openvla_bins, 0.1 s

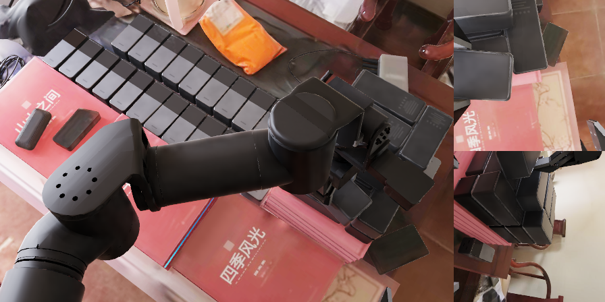R 314 221 725, 13 -78 62, 99 12 -5, 107. L 185 58 755, 12 50 86, -73 63 -27, 55. Camera 994, 0 -38 -92

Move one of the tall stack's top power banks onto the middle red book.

128 128 128 128 128 128 255 119 121 121 128 127 128 33
